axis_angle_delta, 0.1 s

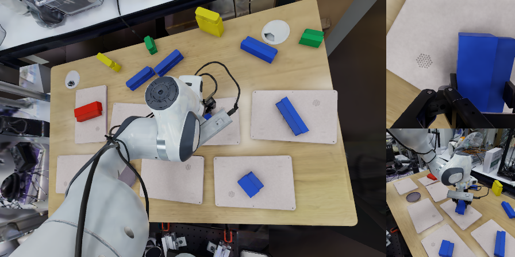R 566 -35 42, 3 1 -100, -64 77 -1, 55. Camera 459 -199 700, 9 28 -95, 7 -96 -28

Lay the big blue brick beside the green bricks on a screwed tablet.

position: -1.7 0.1 0.6; rotation: -0.26 0.16 0.95 0.9; gripper: 1.6
